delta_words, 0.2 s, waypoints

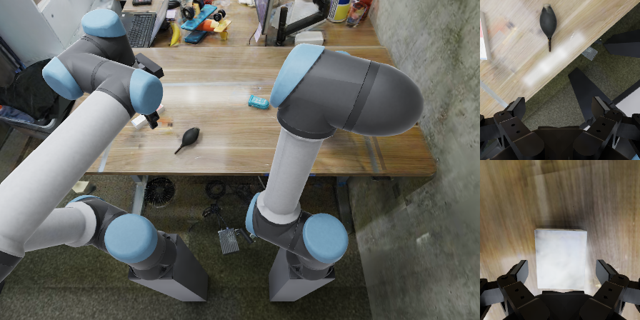R 295 863 699, 0 100 0, -16 0 -99, 85. L -292 623 524, -1 100 -3, 74 -1 -68, 85. Camera 918, -2 86 52, 100 2 0

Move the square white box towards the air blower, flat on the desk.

R right 1 down 9 away 1 tipaway 0 L right 0
